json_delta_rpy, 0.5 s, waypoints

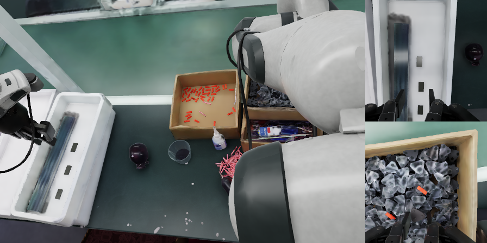R 652 -245 117, 0 -2 -100, -18 -98 2, 29. L 436 376 219, 0 0 -100, -5 -100 0, 40. Camera 153 -195 866, 45 28 -85, 13 -96 -25

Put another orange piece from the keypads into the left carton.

{"right": {"position": {"x": -3.6, "y": 2.7, "z": 4.2}, "rotation": {"roll": 0.9, "pitch": 0.0, "yaw": -0.1}, "grip": 0.33}}
